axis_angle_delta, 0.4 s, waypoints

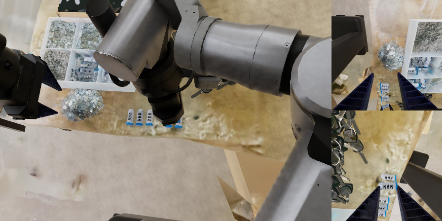R 311 -109 48, -15 -14 -98, -94 -27 19, 35. L 309 141 97, -4 -10 -99, 100 3 -4, 50. Camera 173 -202 715, 21 16 -97, 11 -98 -14

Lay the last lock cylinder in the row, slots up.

right position: -0.7 4.0 -1.0; rotation: -0.66 -0.46 -0.59 19.7; gripper: 2.3
left position: 0.0 0.0 0.0; gripper: 5.0
